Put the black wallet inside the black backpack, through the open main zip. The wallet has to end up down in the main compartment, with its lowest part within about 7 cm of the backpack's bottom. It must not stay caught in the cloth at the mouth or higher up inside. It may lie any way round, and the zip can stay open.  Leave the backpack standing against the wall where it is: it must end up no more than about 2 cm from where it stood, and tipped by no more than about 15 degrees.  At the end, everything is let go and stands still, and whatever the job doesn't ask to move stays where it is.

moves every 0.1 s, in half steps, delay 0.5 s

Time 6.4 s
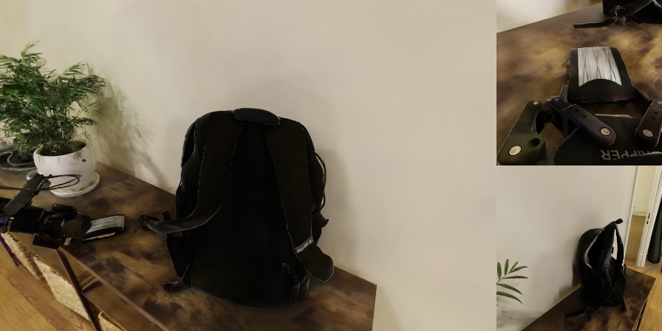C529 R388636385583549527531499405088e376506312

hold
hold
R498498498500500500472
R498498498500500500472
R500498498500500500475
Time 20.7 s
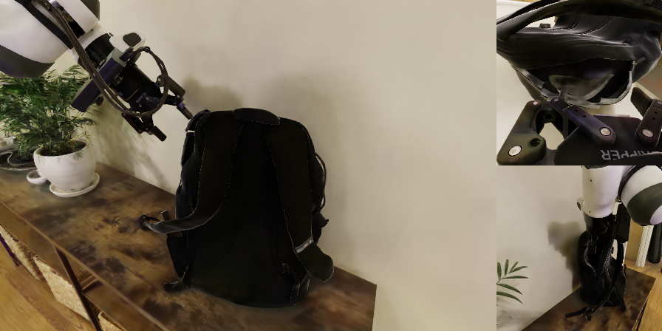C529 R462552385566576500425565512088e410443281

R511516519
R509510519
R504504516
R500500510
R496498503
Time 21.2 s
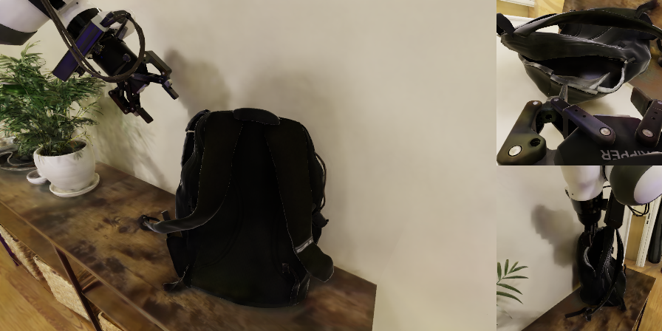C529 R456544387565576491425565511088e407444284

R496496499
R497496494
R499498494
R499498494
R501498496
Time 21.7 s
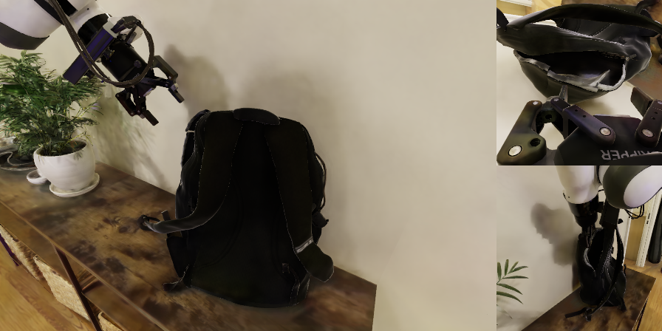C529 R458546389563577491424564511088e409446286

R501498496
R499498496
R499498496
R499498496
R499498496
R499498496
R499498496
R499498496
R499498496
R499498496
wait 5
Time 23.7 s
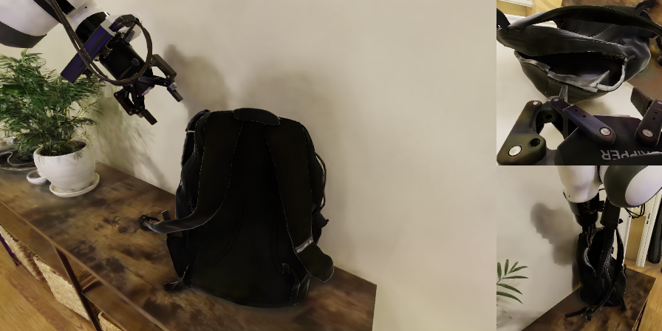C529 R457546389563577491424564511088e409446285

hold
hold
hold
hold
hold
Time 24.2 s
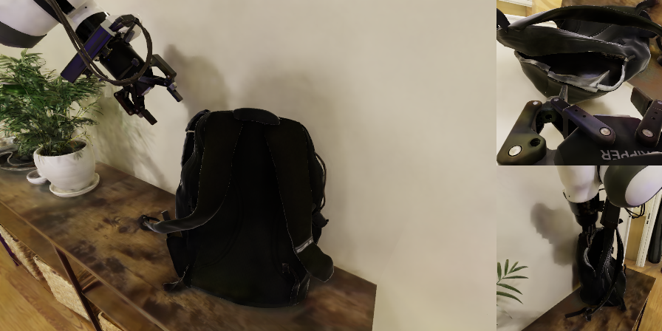C529 R457546389563577491424564511088e409446285

hold
hold
hold
hold
hold
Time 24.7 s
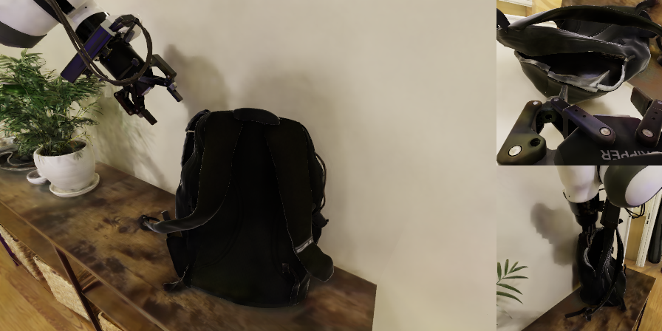C529 R457546389563577491424564511088e409446285

done
